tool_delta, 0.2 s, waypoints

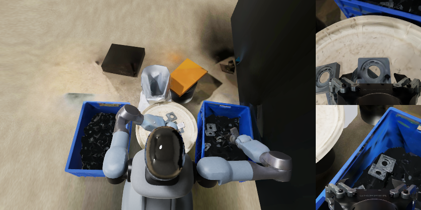R 541 1402 495, -20 87 46, 92 0 40, 97. L 206 1432 555, 30 89 34, 34 23 -91, 96. Camera 1471, 2 87 48, 100 -2 0

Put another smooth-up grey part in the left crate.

R500500500500500500499 L499501502500500500501
